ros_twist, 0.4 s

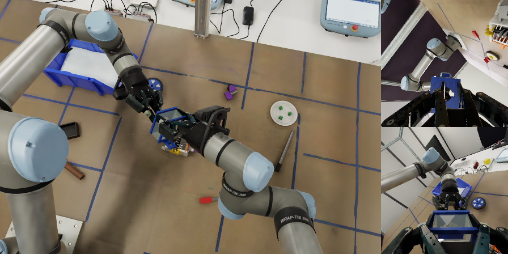R 485 -7 312, 44 81 -39, 58 -58 -57, 74. L 490 36 255, -72 -69 -8, 57 -52 -64, 28. Camera 256 -122 972, 30 7 -95, 22 -98 0

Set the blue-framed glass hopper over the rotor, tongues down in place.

right_twist: {linear: {x: 0.000, y: 0.000, z: 0.000}, angular: {x: 0.00, y: 0.00, z: 0.00}}
right_gripper: {position: 0.048}
left_twist: {linear: {x: -0.002, y: 0.002, z: 0.008}, angular: {x: -0.08, y: -0.03, z: 0.01}}
left_gripper: {position: 0.028}
